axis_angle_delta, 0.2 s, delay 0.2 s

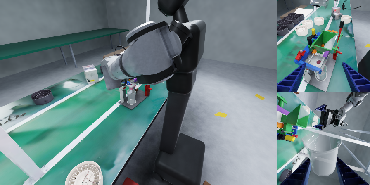R 331 -44 384, -18 98 -13, -27 7 96, 51. L 238 173 301, 24 -89 -38, -97 -26 -1, 83. Camera -163 769 644, 41 -72 -56, -87 -50 0

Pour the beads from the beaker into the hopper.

right position: 0.8 -4.3 -1.5; rotation: 0.04 0.95 -0.30 13.0; gripper: 1.0
left position: 0.0 0.0 0.0; rotation: 0.02 0.40 0.92 0.1; gripper: 8.4
